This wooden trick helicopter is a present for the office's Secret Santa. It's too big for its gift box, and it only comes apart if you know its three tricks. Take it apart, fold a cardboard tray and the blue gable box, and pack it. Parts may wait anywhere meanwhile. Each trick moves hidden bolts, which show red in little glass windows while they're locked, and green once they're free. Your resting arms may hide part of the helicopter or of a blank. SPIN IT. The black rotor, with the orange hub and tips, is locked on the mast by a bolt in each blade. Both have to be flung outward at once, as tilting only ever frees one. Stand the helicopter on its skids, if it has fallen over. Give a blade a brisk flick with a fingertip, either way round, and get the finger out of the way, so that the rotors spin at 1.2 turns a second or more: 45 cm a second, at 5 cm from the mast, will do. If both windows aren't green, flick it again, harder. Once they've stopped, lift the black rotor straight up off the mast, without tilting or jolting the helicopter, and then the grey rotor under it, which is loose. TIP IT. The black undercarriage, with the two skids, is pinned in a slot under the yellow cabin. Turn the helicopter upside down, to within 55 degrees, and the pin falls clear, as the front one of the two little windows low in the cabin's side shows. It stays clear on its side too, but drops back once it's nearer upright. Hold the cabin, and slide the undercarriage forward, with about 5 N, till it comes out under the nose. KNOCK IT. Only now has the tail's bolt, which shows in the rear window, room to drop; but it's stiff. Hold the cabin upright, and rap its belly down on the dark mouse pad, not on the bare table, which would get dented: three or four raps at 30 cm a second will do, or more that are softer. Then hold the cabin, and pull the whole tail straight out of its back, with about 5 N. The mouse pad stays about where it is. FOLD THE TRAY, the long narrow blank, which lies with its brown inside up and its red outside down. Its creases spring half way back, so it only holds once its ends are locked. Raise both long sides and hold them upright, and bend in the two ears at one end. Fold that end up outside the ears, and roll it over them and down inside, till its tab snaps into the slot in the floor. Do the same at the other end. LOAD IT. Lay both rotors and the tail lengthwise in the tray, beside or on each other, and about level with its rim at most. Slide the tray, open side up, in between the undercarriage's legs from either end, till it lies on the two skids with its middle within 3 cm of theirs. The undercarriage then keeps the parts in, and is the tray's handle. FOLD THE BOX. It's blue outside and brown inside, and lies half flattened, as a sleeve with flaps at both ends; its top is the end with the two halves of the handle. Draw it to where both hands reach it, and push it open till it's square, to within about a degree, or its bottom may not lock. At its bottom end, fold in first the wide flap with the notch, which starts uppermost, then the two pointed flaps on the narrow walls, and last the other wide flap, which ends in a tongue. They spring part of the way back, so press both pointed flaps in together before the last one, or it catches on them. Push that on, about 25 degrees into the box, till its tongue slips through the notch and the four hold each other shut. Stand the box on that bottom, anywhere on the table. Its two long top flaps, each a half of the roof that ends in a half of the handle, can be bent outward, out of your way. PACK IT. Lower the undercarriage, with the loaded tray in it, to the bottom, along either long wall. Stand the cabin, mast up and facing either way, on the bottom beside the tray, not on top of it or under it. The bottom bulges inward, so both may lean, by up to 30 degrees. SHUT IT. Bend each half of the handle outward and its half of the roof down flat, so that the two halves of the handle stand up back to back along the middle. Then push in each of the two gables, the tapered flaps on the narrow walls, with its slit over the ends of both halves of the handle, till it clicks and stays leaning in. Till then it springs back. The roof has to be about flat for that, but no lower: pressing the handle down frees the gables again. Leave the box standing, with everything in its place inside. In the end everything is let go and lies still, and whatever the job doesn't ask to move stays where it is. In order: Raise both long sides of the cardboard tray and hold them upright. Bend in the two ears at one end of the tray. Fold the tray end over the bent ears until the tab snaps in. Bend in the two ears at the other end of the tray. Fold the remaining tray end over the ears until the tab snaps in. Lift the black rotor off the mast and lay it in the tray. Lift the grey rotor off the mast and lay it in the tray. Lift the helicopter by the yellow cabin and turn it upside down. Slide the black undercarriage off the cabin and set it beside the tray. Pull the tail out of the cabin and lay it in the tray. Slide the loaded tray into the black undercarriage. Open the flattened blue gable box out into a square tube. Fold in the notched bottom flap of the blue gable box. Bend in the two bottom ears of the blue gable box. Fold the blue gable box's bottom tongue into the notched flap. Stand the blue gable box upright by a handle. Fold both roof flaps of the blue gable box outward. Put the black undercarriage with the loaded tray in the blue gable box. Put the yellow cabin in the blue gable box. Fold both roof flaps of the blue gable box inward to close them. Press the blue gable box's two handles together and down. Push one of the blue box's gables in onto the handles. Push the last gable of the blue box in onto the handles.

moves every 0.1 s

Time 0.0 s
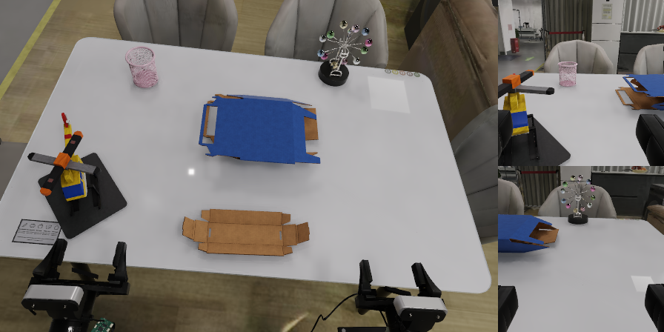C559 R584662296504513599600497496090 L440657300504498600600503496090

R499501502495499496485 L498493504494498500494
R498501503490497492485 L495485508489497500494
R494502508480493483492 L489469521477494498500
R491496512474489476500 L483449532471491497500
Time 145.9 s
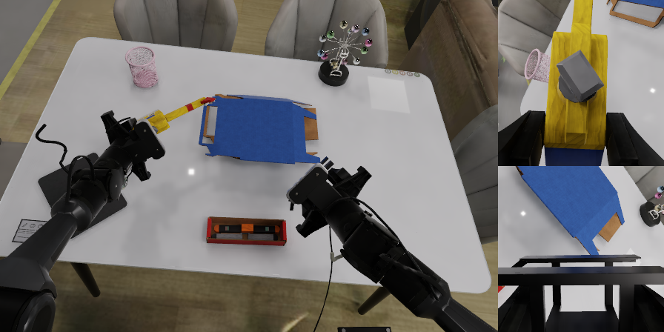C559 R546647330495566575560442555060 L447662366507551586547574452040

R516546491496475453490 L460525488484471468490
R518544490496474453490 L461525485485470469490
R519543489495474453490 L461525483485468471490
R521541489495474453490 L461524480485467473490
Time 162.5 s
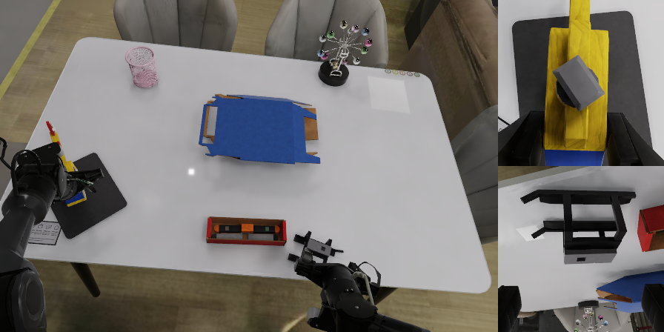C559 R555676300512575564404493526085 L411683341480590539589500546040

R522498501501506490500 L501494501
R522498501501506490500 L501494501
R522499501501506490500 L501495501
R522499501501506490500 L501495501
R522499501501506490500 L501494501
R522499501501506490500 L501494501
R522499501501506489500 L501495501
R521499501501506490500 L501495501
R517499501501504492500 L501494501
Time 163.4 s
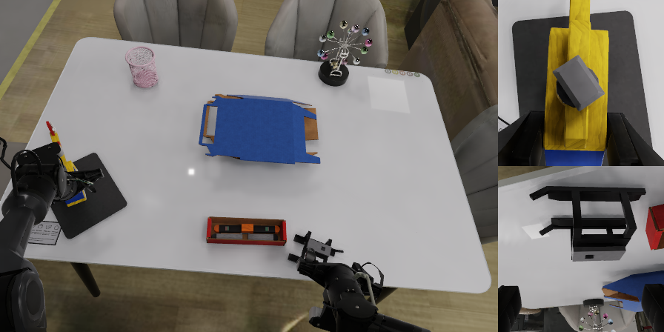C559 R557676301515575564404495528085 L411683341480590539589500546040

R514499501501503493500 L501494501
R514500500501503493500 L501495501
R514500500501503493500 L501494501
R514500500501503493500 L501494501
R514499500501503493500 L501494501
R504499500498502497495 L501484501
R492499499495499503495 L501474500
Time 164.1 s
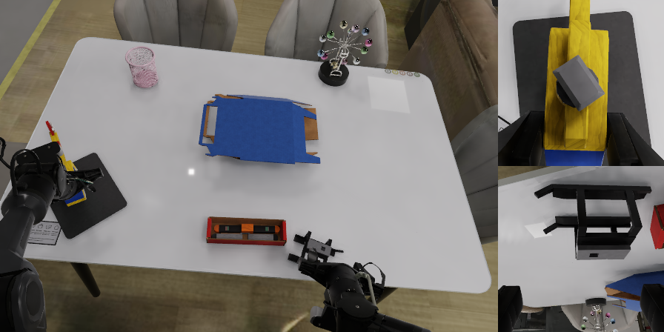C559 R557675301516575564404496529081 L411682341480590539589499547040

R469494499491496514495 L515466502502507499490
R450491499488493523495 L528463504503514498490
R439481504489492530495 L549471506504526496490
R436474508492493533495 L567480508505534494490
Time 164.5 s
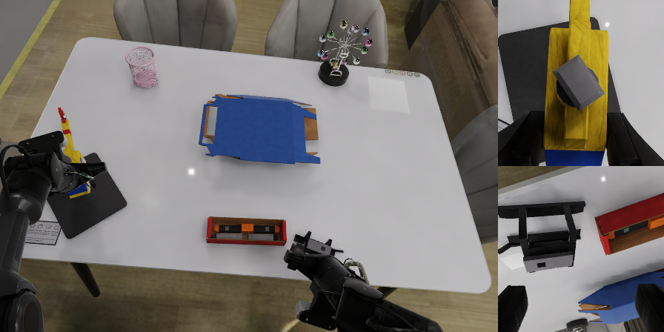C559 R543671302493582556407475525074 L419672341490589543595496531040

R439465515496494534495 L577483508507540494490
R441458520500496535495 L580484506509541494490
R448450528505498534495 L580482501512541494490
R453444534508500534495 L580479498514540494490
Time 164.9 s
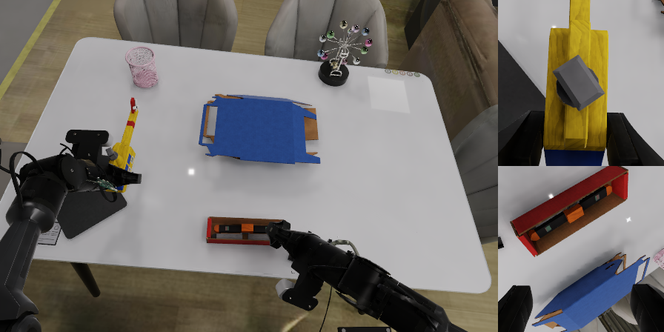C559 R528660309466575557419446522067 L443667342516585550598490484040

R463439540513501532495 L579475495516539494490
R471435544517503531495 L578471494519538494490
R480431548521504529495 L575467490521536493490
R486428550524504528500 L573465488523534493490
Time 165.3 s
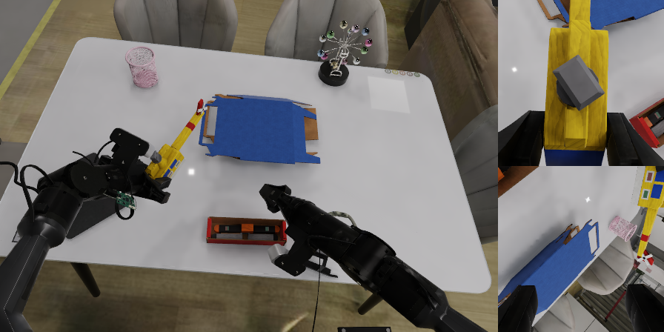C559 R522647322454558567432428516061 L463661339540576552584493446040

R494425551528504525500 L563466487522529492490
R500422550532503523500 L555467487520524492490
R502422544534499522500 L540474490514517492490
R501422538536495521500 L531479493510511493490
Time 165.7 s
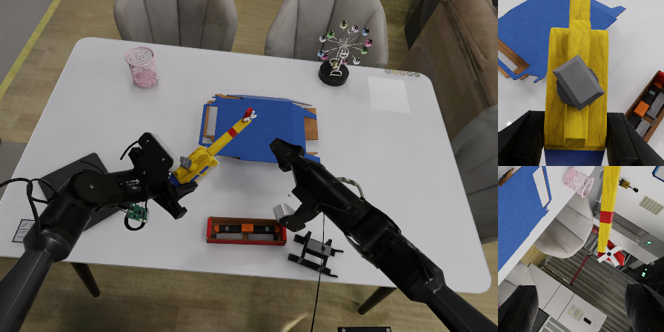C559 R525630341450527582445417493060 L479652334559562552562507422040

R493442520528485518500 L520487496505506493490
R490458505517483515500 L514491497501502493490
R481477489509473512500 L510493497499500493490
R479493480501470508500 L509494498498500493490
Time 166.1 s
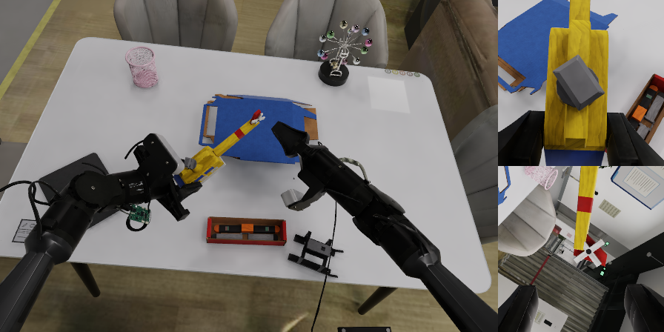C559 R523627346435512575451417471060 L481650334561559552559511420040

R481504475495470505500 L509494497498500493490
R486502476493477505500 L509495498498500493490
R491495481494484506500 L509494498498500492490
R495484489497492509500 L509494498498500492490
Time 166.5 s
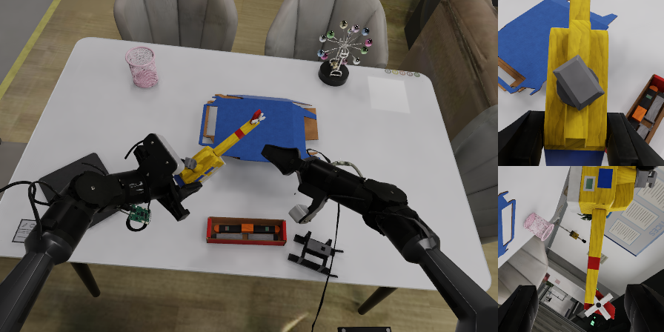C559 R519635340420521556455417467060 L481650334561559552558511420040

R497476494499497510500 L509494498498500493490
R498472498500499511500 L508495498497499493490
R498471499501500512500 L508495498497499493490
R498472499501501512500 L508495498498499493490
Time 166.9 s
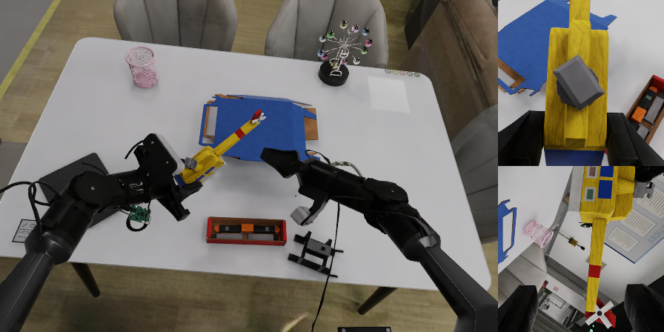C559 R519636338418523553455417466060 L482650334562559552558511420040

R499472499500501512500 L509495498498499493490
R499472500500501512500 L508495498497500493490
R499472500500502512500 L509495497497500493490
R499472500501501512500 L509494497497500493490
R499472499501501512500 L509494497497500493490
R499472500500501512500 L509494497497500493490
R499472500500502512500 L509494497497500493490
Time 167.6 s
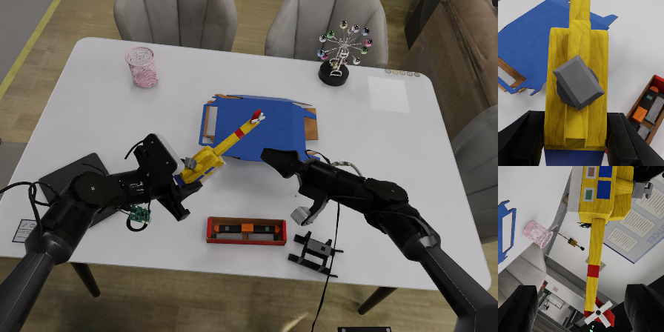C559 R519636338418523553455417466060 L481650334561559553559511420040

R499472500500502512500 L509494497497500493490
R499472500501502511500 L508495497498500494490
R499472500501502511500 L507496498499500495490
R499472500501502512500 L505497499499500497490
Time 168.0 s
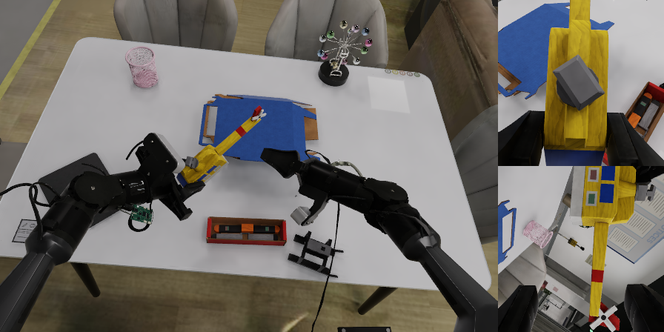C559 R519636338418523553455417466060 L483649334563557552560507420040

R499472500500502512500 L503498499
R499472500500502512500 L502499499
R499473500500502512500 L502499499
R499472500501502511500 L502499499
R499473500500502511500 L502499499
R499472500500502512500 L502499499
R498472500500502512500
R499472500501502511500
R499472500501502511500
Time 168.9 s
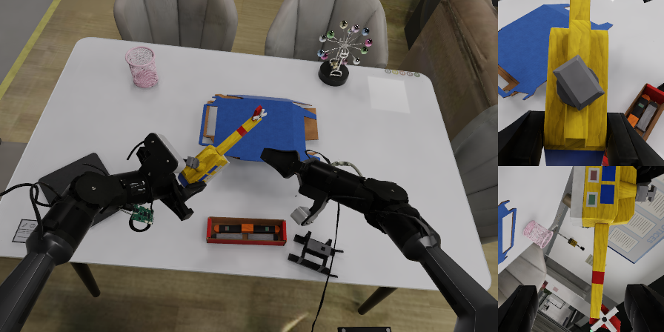C559 R519636338418523553455417466060 L483649333564557552560506420040

R499472500501502512500
R499472500500502512500
R499472500500502512500
R493473503500502512515
R487473506500502512515
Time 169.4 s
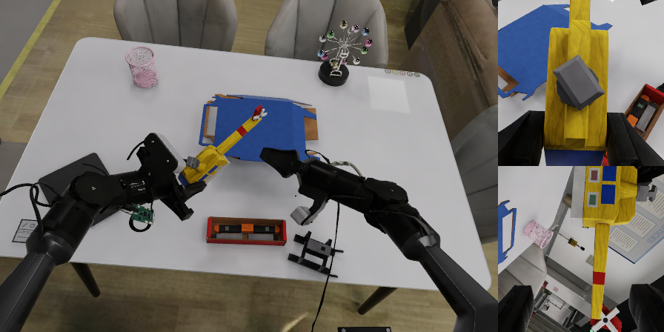C559 R518636339418523553455417466070 L484649333564557552560505420040

R475473512498503512508
R466472517497504512500
R466472518497504512500
R469473516497504513500
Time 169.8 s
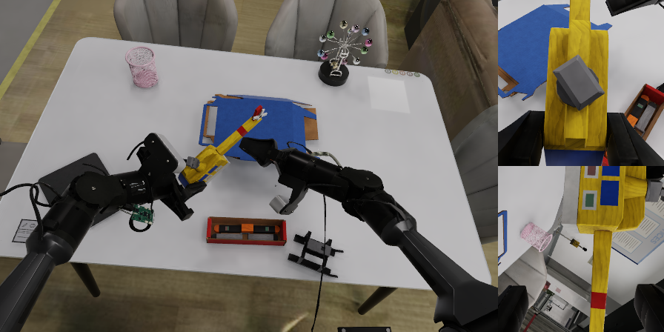C559 R509637345419524553454417468074 L484649333564557552560505420040

R475472513498503513500
R478472510499503513500
R486469505500502512500
R492468501500502512500
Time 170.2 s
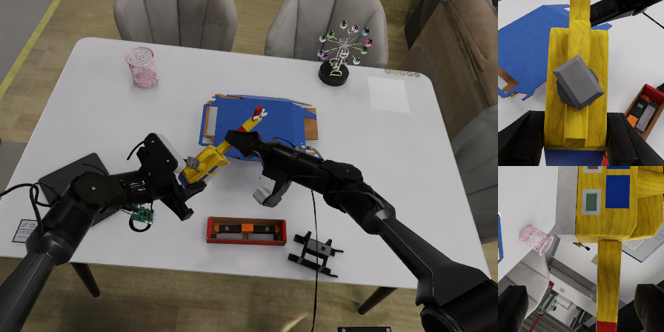C559 R503639349419525554455416471074 L484649333564557552560505420040

R496466499501502512500
R498466497501502512500
R498465497501501512500
R498466497501501511500
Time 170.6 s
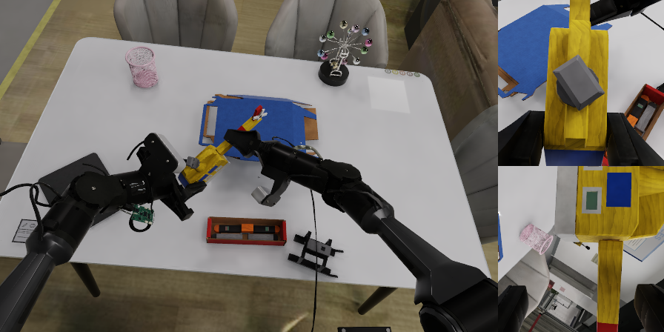C559 R503639349419524554455416471074 L484649333564557552560505420040

R498466496501501511500
R498466496501501511500
R498466496501501511500
R498466496501501511500
R498466496501501511500
R498466496501501511500
R499469496500501511500
R499475496500501509500
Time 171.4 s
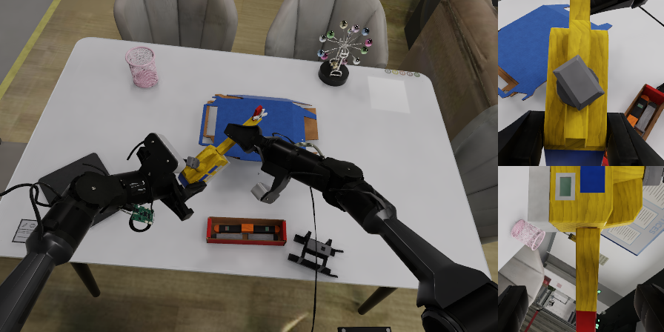C559 R503634349419520555459414470074 L484649333564557552560505420040

R499484497500500506500
R499490497500500504500
R500491498500500504500
R499491498500500504500
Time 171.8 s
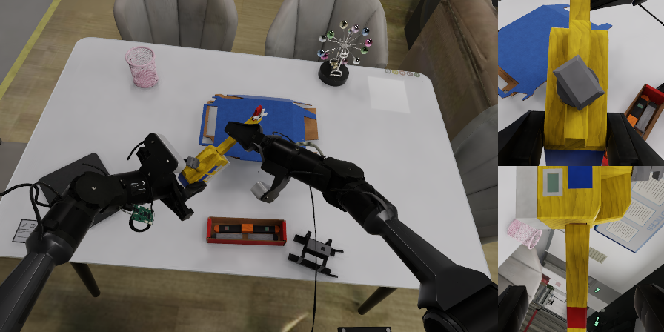C559 R502633349419519555460413471074 L484649333564557552560505420040

R500491498500500504500
R500491498500499503500
R500492498500499503500
R500491498500499503500
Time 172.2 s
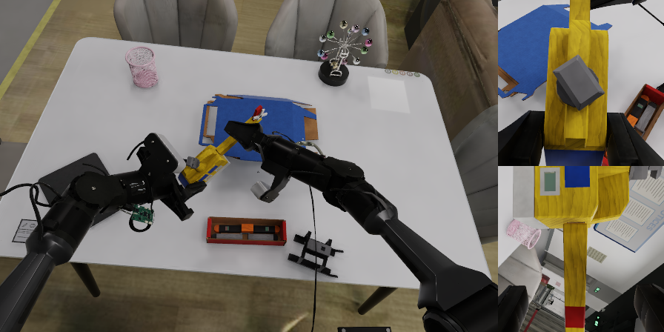C559 R502633349419518555460413471074 L484649333564557552560505420040

R500492497500499503500
R500492498500500503500
R500492498500500503500
R500492498500500503460
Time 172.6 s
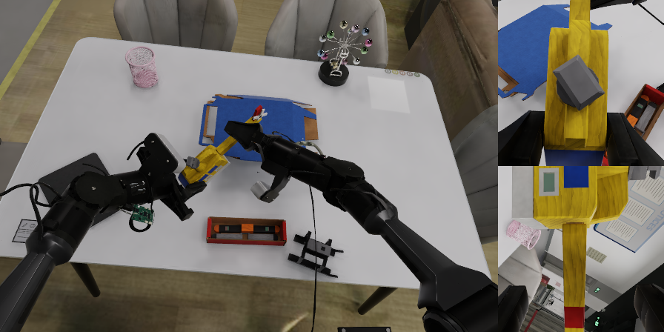C559 R502633349419518555460413471067 L484649333564557552560505420040

R500492498500500503460
R500492498500500503460
R500493498500500503460
R500493498500500503472
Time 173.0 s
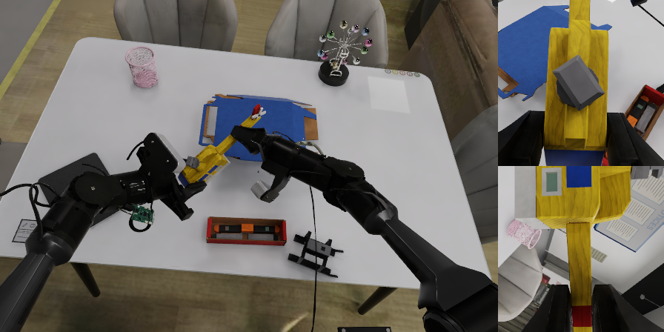C559 R502633349419518556460413471014 L484649333564556552560505420040

R500493497501499503487
R499493498500499503487
R499493498500499503487
R500493497
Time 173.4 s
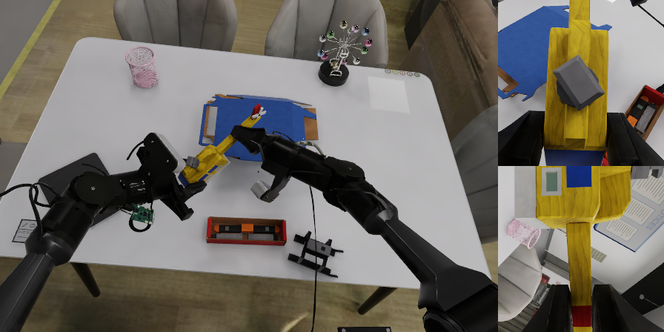C559 R502633349419518556460413471013 L484649333564556552560505420040

R500493497
R500493498
R499493498
R500493498
R500493497
R504491502501502503490 L498505499499501501490
R509489507501504503490 L497508497499502503490
R513488511501507502490 L496511496498502504490
R516486515501509502490 L496515495497502504490
R520485519502511502490 L495518494496503505490
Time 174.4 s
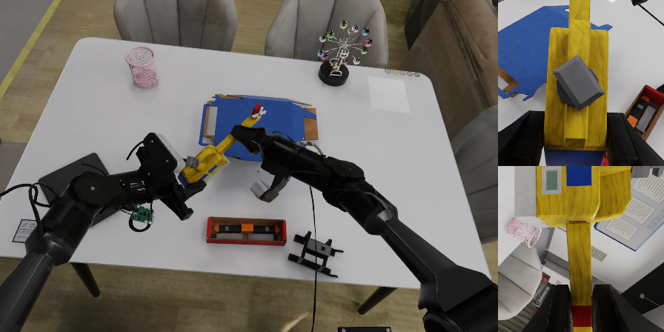C559 R502633349419518556460413471013 L483649333564556552560505420040

R525483523502513502490 L493521493495503506490
R526481524502512503490 L493521492496503506490
R528480525502511503490 L492521491496503506490
R528480524503511503490 L493521491496503506490
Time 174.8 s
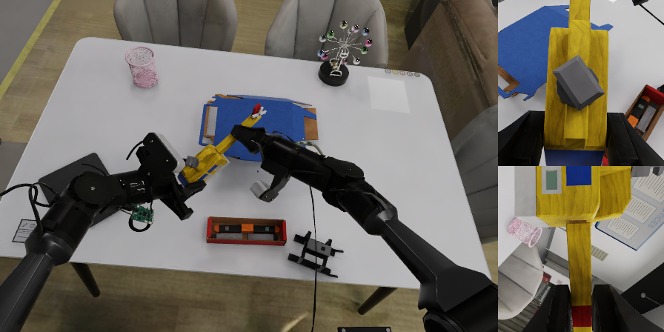C559 R503633350420519557460413472013 L483649333564556552560506420040

R527480524503511503490 L493521491496503506490
R526480523503511502490 L493521491496503506490
R520483517502508502490 L495518492496503505490
R520483516502508503490 L496518492496504505490
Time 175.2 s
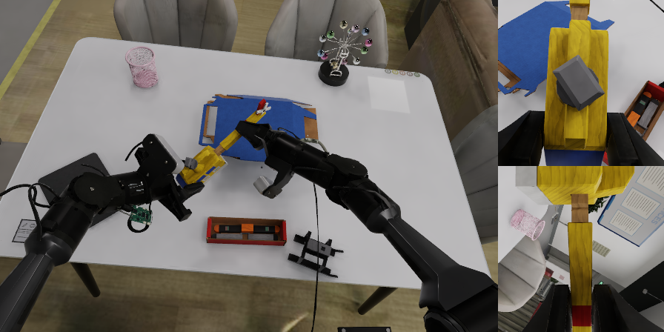C559 R505632352421519559459413472013 L482650333563558552560506420040

R519482516502508503490 L497516492497503504490
R520482517503509503490 L497516493497503504490
R520482517503509503490 L496516493497503504490
R520483517503509503490 L496515493497503504490
R520483517502509503490 L496515494497502504490
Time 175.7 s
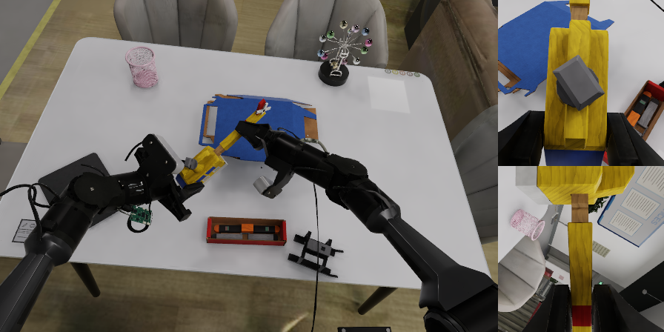C559 R505632352421519559458414472013 L482650333563558552560506420040

R521485518502509502490 L495514496497501503490
R522486519502509502490 L494512497498500503490
R523488519502510501490 L493511499498499502490
R524489520502510501490 L491510501498497502490
R525490521502510500490 L491508502499496501490
R526492521502510500490 L490507503499496501490
R527490523502511500490 L489508503499496501490
R529489524502511500490 L488509502499496501490
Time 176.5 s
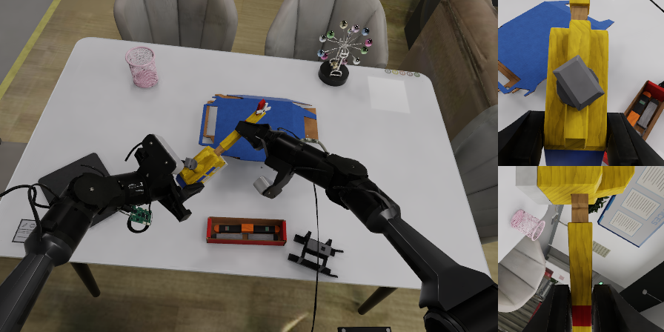C559 R505632352421519559458414472013 L482650333563558552560506420040

R529489524502511500490 L488509502499496501490
R529489524502511500490 L488508502499496502490
R528489524503511500490 L488508502499496502490
R528489523503510500490 L489507502499496502490
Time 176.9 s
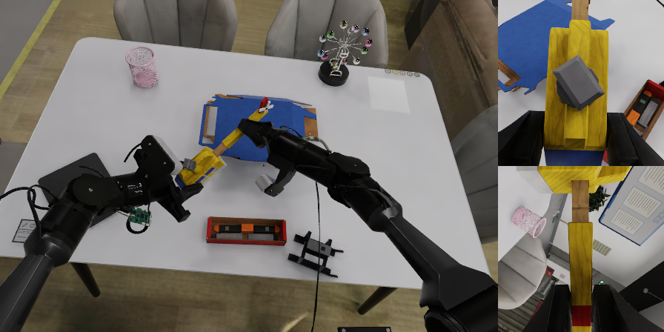C559 R506632353422519560458414472013 L482651333563557552560505420040

R525490521502510500490 L490507502499497502490
R514492511501505501490 L494501503
R506494503 L496497504
R504495501 L497497504
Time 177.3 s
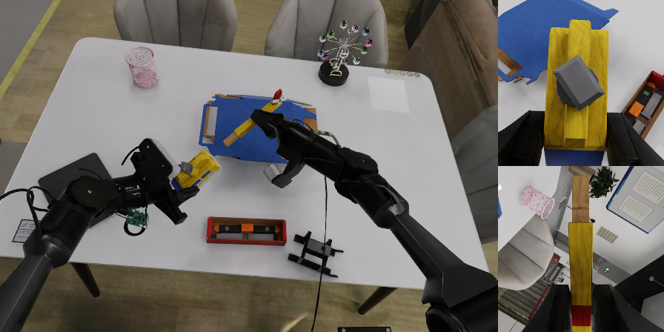C559 R512630358428519566455415475013 L480653333561560552561506421040

R503495501 L497497504
R503495501 L498497504
R503495501 L498497504
R503495501 L498497504
R503495501 L497497504
R503496501 L497497504
R503496501 L498497504
R502497500 L499497503
R501498500 L499497503
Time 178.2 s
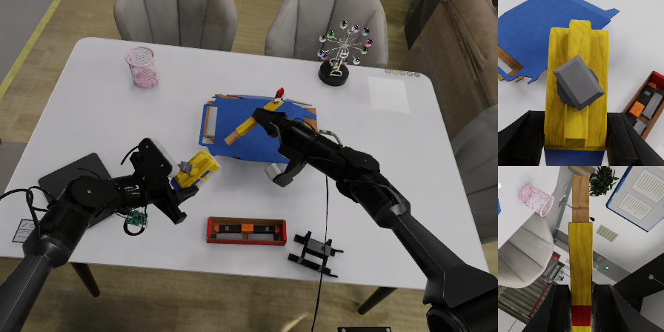C559 R513630358428518567455414475013 L479653333561560552561506421040

L498497503
L498497504
L498497503
L499497503
L498497503
L498497503
L498497503
L499497503
L494501505496494499490
L489505507492491499490
L478514510483482499490
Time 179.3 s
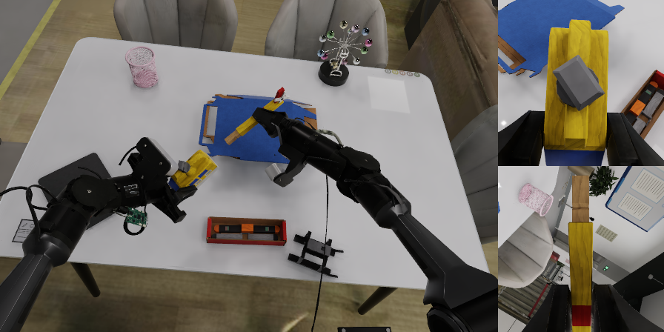C559 R513629358428518567455414475013 L478654333558563552566501425040

L470521513476476499490
R516491516499514507490 L462526514472469499490
R533482532498527515490 L457528514472466499490
R547493537490536517490 L452527514474462501490
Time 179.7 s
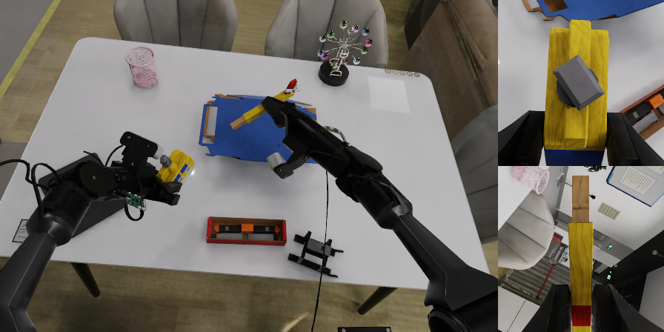C559 R517626362435512575459411479013 L469662336545577546583484447040

R549509531484535515490 L449527514477461502490
R533517516484524509490 L463517511486472503490
R520534501478516507490 L460516511489471504490
R513546491472512509490 L454517512489468505490
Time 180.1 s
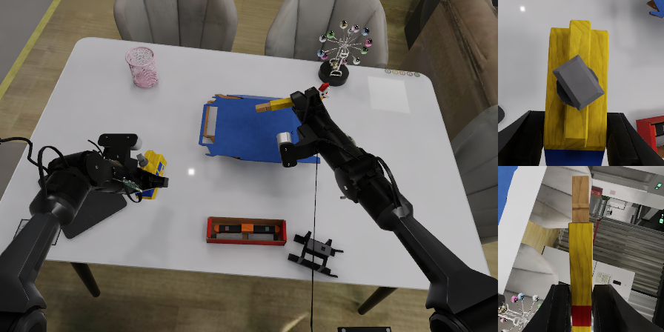C559 R532630371463522590471405511013 L456670339527588539596478484040

R509557480466511510490 L445520514489460507490
R506564474464510510490 L438522514490457508490
R504565467464510508490 L436522514494456510490
R502565463465509507490 L434520513497456511490
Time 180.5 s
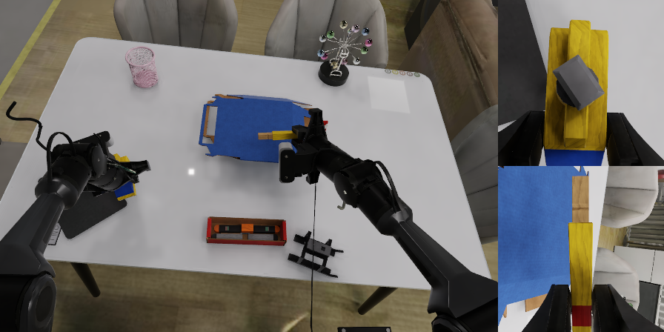C559 R536651362470556577490418556013 L439679343502595531592486538040

R496562457466505507490 L434518514501457513490
R491559452466503508490 L433515516504458514490
R483553446467499510490 L440509516507465514490
R477549442467496512490 L447505515508471514490
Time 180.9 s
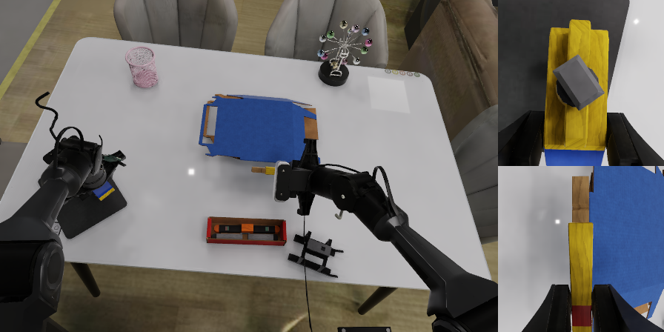C559 R533668347464577554504444583013 L422687347479595524565496576040

R471541439468493514490 L459500512508480512490
R467535436468492516490 L468496511507487511490
R468527441471491516490 L478492508505495509490
R470521446474492516490 L484490507504500508490
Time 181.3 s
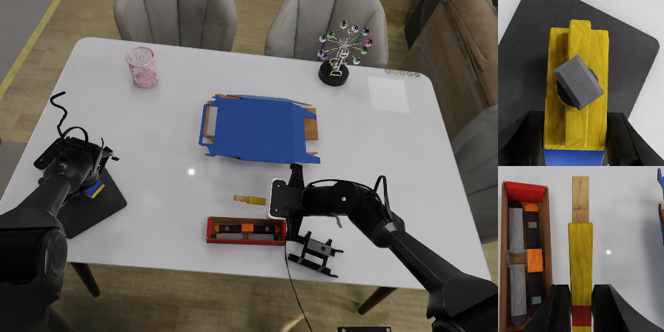C559 R524674333448579531508468594013 L415690349470593523551496586040

R477517458480493512490 L488489506503502507490
R483516465483494508490 L489489506503503507490
R489516474487494504490 L489489505503503507490
R493516478490495501490 L489489505503504507490
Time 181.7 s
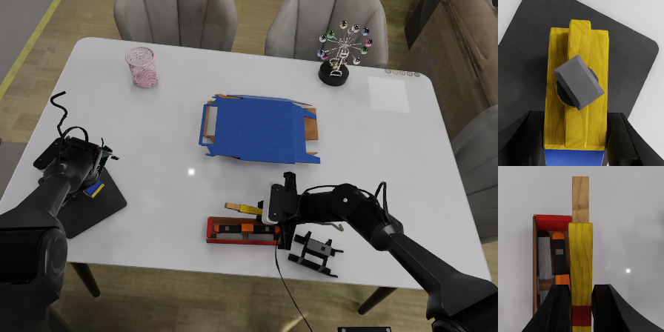C559 R518674326437574522510479597013 L415690349470592523550495586040

R496517481491495499490 L489489505502504507490
R497518482491495499490 L489489504502504507490
R497517482491495499490 L489490504502504507490
R497517482492495499490 L489490504502504507490
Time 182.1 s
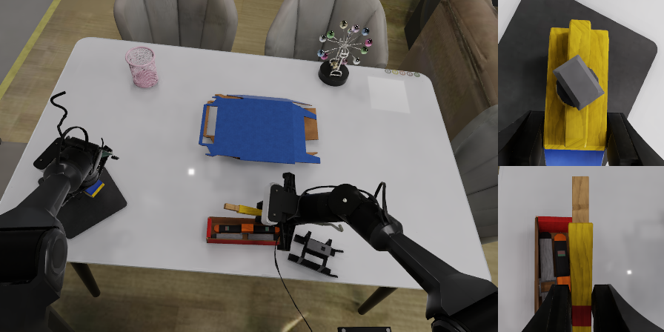C559 R518674326437574522509480597013 L415690349470592523550495586040

R498517482491495499490 L489489504502504507490
R498517483491496498490 L489489504502504507490
R498517483491496498490 L489489504502504507490
R498517483491496498490 L489490504502504507490
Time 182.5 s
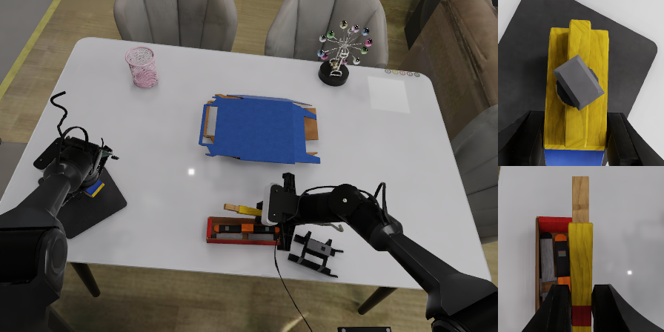C559 R518674326436574521509480597013 L415690349470592523550495586040

R498517483492495498490 L489490504502504507490
R498517483492495498490 L490490504502503507490
R498517483492495498490 L491491503502503506490
R498517483492496498490 L492491503502503505490
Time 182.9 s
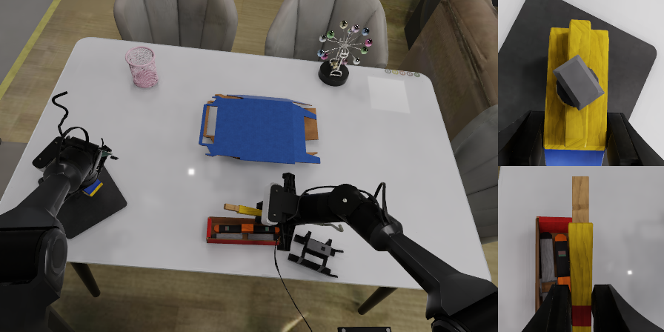C559 R518674326436574521509480598013 L414690349468592524551495586040

R498517483492496498490 L492491503502503505490
R498517483492496498490 L492491503501503505490
R498517483492496498490 L492492503501503505490
R499517484492496498490 L492491502501503505490
R499514486493496499490 L492492502501502505490
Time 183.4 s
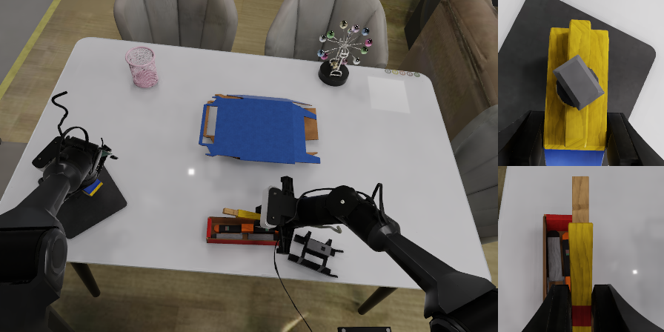C559 R518676324437575518508483598013 L414689350468592524551495586040

R499509490495497499490 L493492502501502505490
R499506492496498500490 L493492502501502505490
R499506493496498500490 L493492502501503505490
R499506493496498500490 L492492502501503505490
R499506493496498500490 L492492502501503505490
R499505493497498500490 L493492502501503505490
R499505493497498500490 L493492502501503505490
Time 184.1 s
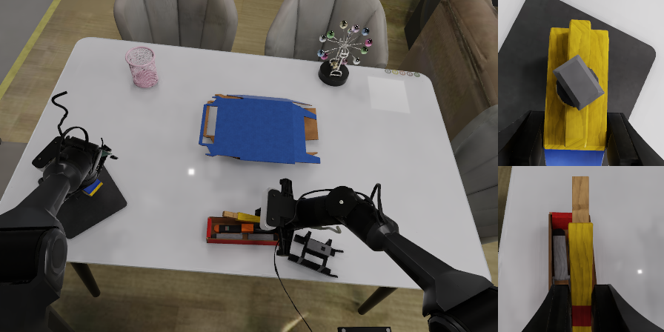C559 R518677323437576516507485599013 L414689350468592524551495586040

R499504495497498500490 L493492502501503505490
R499503495 L493492502501503505490
R499503496 L493492502501503505490
R499502497 L493492502501503505490
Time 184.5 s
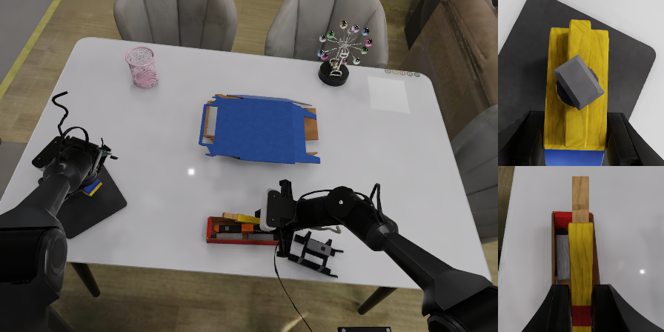C559 R518678322437576515506486599013 L414689350468592524551495586040

R499502497 L494492502501502504490
R499502497 L495494502501502503490
R499502497 L497495501
R500502497 L498495501
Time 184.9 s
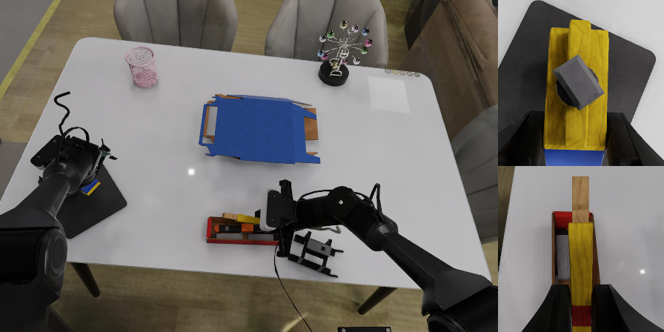C559 R518678322437576515506486599013 L413689350466591525553497585040

R499502497 L498495501
R499502497 L498496501
R500502497 L498496501
R497512496498499499490 L498505502
R495523494497498497490 L497514503
R494529493497498497490 L497519502
R494530494498499497490 L498523500
